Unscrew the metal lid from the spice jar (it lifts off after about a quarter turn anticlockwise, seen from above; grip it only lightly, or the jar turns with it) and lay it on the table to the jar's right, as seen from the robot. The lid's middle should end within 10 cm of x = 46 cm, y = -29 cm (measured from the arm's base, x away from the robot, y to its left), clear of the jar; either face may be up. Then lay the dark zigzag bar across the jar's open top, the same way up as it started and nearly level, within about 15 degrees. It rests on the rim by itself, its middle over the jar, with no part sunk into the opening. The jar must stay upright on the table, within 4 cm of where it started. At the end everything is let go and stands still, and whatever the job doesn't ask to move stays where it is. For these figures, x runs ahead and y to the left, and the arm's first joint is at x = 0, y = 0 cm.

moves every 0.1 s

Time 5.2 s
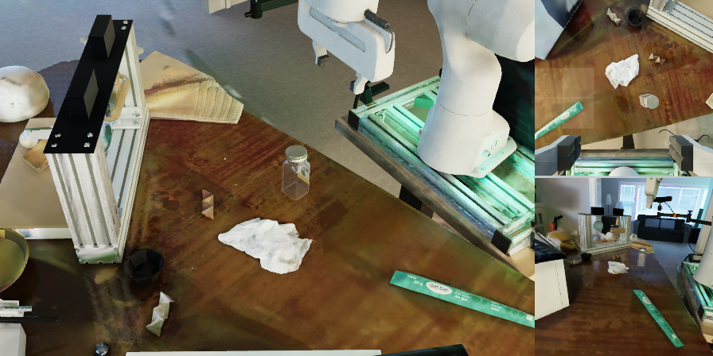C542 R531634461498600499447500585078e632552523

R497512505500499500481
R493524509500498500481
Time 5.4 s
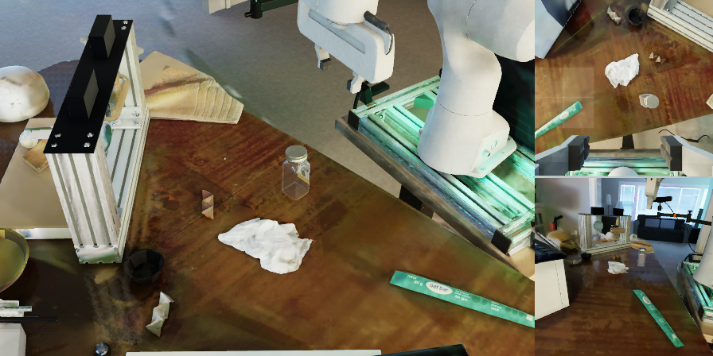C542 R531635461498600499446500584063e631552523

R489534513500498500500
R489533512500497500507
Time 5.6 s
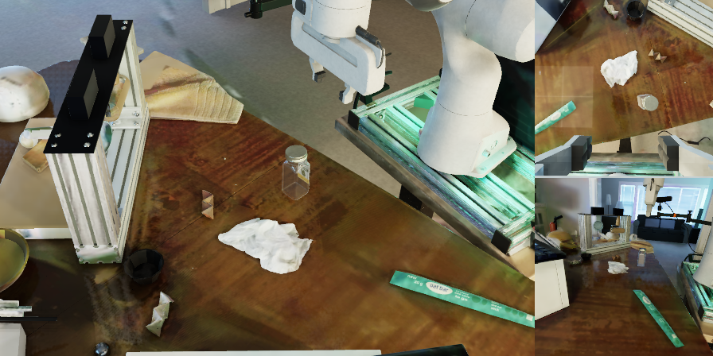C542 R529642464498600499445500584058e628550521

R490528511
R490529512501498500500
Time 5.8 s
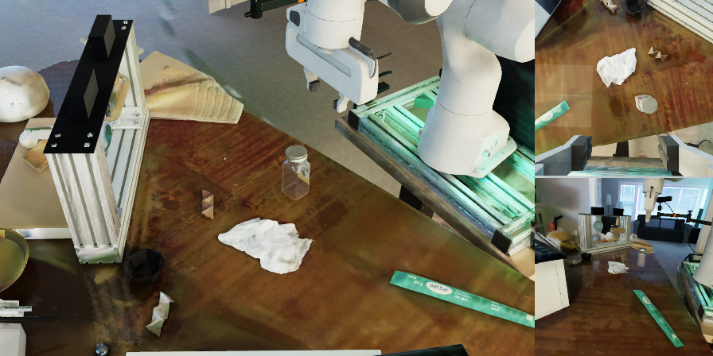C542 R527650467498600499443500582058e624549519

R490531513501497500500
R490531512500497499500
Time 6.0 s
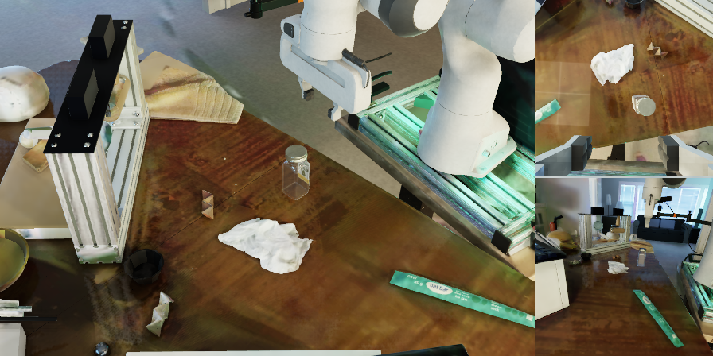C542 R526655469499600500442500581058e620547517

R490530511500497500500
R490530512
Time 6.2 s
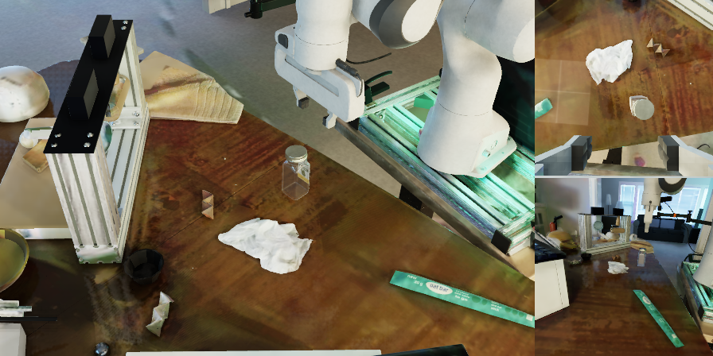C542 R523662472499600500440500580058e613546513

R491530512501498500500
R491528511500497500500
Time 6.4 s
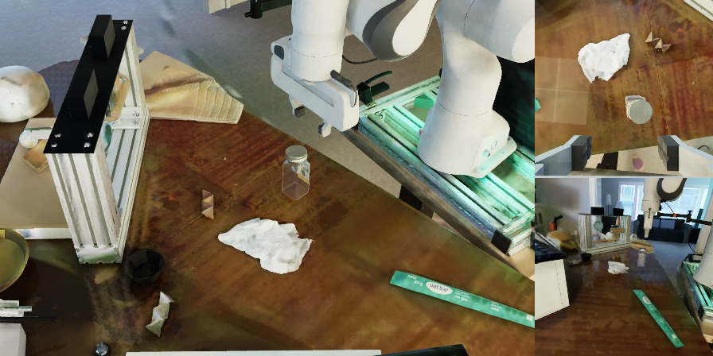C542 R522669475500600500439500579058e607545510

R491523509
R493519508500498500500
